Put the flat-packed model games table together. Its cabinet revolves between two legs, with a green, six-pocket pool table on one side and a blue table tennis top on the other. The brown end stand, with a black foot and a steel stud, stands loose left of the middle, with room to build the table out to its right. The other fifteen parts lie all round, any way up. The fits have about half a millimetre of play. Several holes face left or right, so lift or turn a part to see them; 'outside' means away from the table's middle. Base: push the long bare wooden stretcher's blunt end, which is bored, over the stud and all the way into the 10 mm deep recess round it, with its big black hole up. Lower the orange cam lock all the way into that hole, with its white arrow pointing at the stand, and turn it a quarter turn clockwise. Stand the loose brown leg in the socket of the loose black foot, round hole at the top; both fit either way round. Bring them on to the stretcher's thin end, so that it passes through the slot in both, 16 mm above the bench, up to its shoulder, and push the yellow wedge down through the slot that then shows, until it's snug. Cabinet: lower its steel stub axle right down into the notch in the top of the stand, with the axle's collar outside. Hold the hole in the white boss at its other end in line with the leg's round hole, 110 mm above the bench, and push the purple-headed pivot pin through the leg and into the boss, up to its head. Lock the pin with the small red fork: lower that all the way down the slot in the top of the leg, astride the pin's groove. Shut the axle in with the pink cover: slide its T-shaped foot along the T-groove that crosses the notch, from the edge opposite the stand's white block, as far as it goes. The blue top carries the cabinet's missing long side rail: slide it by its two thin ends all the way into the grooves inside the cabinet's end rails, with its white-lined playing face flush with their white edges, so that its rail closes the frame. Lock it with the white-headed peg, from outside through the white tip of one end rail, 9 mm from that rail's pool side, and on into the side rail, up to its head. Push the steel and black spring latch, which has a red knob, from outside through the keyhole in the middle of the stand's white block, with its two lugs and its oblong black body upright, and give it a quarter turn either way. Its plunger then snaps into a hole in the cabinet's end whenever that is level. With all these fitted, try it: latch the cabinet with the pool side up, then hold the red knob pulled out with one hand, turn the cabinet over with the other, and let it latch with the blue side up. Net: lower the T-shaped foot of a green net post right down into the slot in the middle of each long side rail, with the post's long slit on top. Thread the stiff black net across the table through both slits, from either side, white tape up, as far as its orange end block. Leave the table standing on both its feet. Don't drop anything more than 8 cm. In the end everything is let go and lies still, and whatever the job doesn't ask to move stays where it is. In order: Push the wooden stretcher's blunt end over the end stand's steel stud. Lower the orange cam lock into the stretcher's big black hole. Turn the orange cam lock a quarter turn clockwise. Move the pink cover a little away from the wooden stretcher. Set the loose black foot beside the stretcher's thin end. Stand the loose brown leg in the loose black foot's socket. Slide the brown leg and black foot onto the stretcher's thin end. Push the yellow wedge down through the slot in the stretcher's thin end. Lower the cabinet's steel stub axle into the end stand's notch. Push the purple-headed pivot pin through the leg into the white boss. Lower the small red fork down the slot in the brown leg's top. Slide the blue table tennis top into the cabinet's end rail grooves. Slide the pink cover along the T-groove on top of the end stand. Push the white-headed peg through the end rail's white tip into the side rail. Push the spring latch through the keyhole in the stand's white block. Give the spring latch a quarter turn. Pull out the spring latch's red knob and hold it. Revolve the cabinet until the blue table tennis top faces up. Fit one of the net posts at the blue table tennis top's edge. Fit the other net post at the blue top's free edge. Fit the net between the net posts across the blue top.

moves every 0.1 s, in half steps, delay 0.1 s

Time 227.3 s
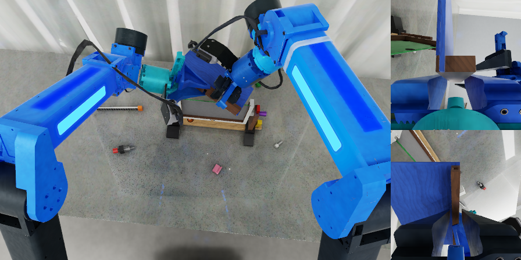C568 R509627324449586507450477416018 L506626327595531497531405509024

R520470497
R536460490506504498500
R551460486512508493500
R577484477527518485500
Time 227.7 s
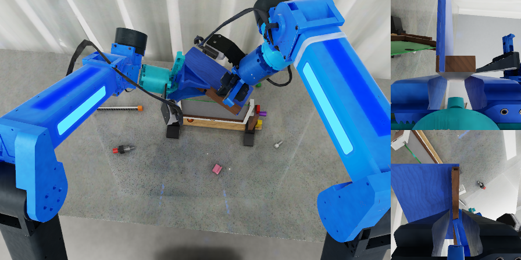C568 R513622323451586509449479417018 L506626327595531497531405509024

R597508472541526478500
R609526479549532474500
R609530485553534476500
R609536485553532476500
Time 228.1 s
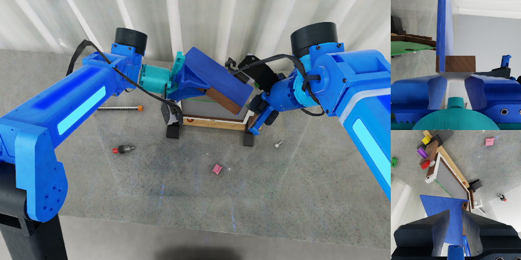C568 R532626315466587535436506424018 L506626327595531497531405509024

R608538487551532476500
R598538490549530478500 L502492502488496503490
R590536490545526478500 L502486502478494503490
R572528495539520482500 L506476504464490508490
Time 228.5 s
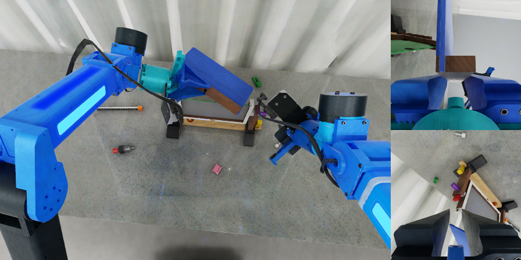C568 R554638308492576565425538446018 L506625327595531496531406515024

R558522497533516485500 L506474504456486510490
R540516500526512489500 L508474506443480515490
R530516503520508493500 L508474508433476517490
R516506505514504497500 L510478506427474517490
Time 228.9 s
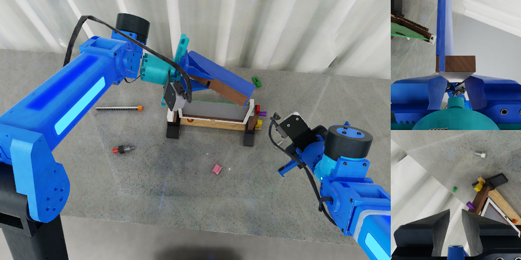C568 R562644307502566575425551458018 L508618328594535495533417545024

R506498506508502498500 L510488506423472519490
R502490506 L508500506423470521490
R502494502 L508506506425468521490
R500494502 L508514506429468519490
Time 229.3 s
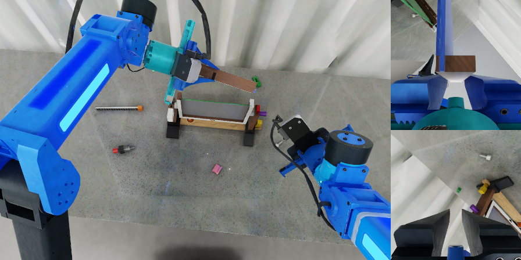C568 R563645307504564576425552460018 L510615330591541494530445578024

R500494502 L508518508433470519490
R500496502 L506520506445474516490
L502520504453478516490
L502516504465482514490
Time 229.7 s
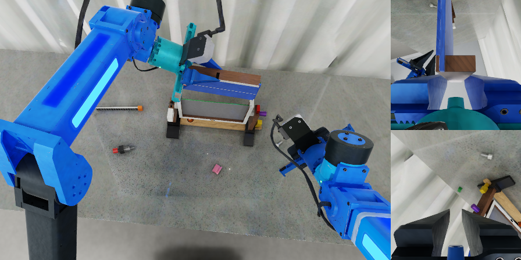C568 R563644307504564577425553460018 L512617331588547492519481596024

L502516504470484511490
L500512504482490507490
L498508504492494504490
L498504502
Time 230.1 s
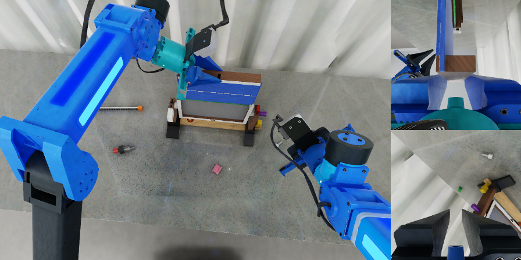C568 R563644307504563577425553460018 L513619331587549491512497599024

L498504504
L498502504
L498502504
hold
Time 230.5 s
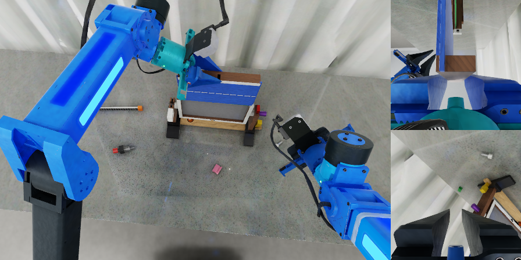C568 R563644307504563577425553461018 L513620331586550491512498599024

hold
hold
hold
L500502500
L500504500502502502490
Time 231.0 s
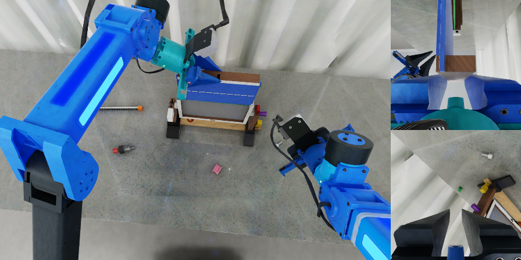C568 R563644307504563577425553461018 L513620331586550491511498599024

L500506498
L500510498
L500510498
L500508498
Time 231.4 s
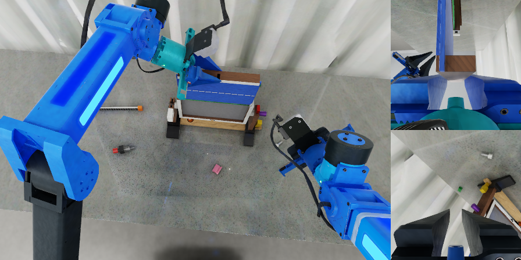C568 R563644307504563577425553461018 L513620331586551492512497599024

L500508498
L500508498
L500506498
L500506498
L500504498
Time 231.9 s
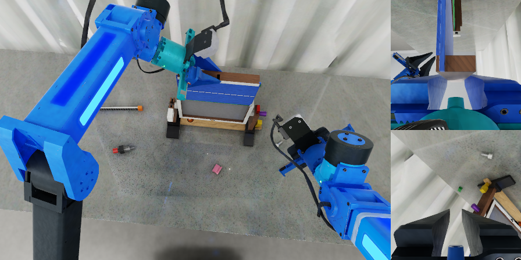C568 R563644307504563577425553461018 L513620331586551491512497599024

hold
hold
hold
L500504500
L502508500
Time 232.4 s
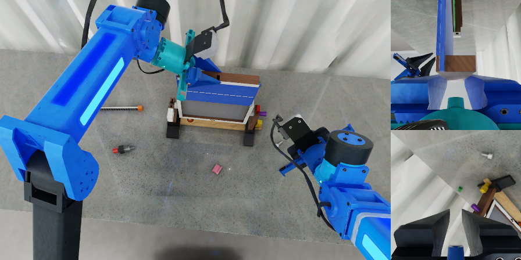C568 R563644307504563577425553461018 L512621331586551491512497599024

L502508500
L500508502
L500508502
L500508502
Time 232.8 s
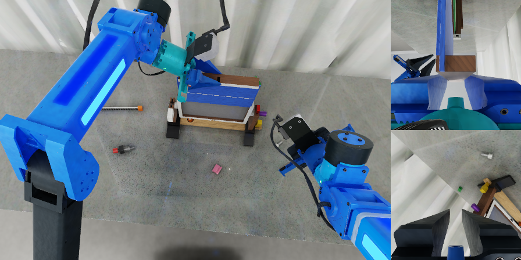C568 R563644307504563577425553461018 L513622331586551491512497599024

L500506502
hold
hold
hold
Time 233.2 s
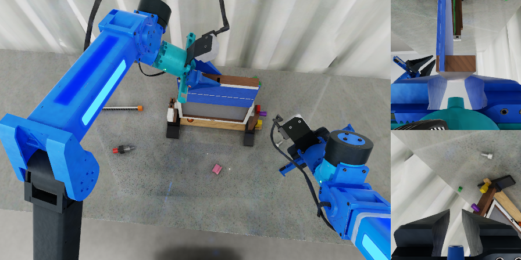C568 R563644307504563577425553461018 L513623331586551491512497599024

L500508502
L500514502
L500514500
L500514500
L500512502
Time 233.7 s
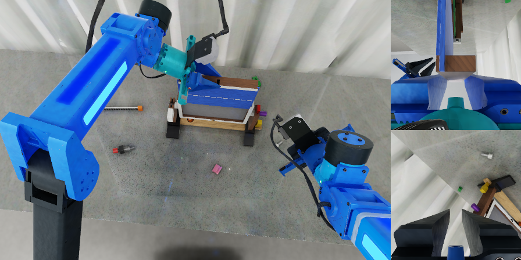C568 R563644307504563577425553461018 L513625331586551491512497599024

L500510502
L500506502
hold
hold
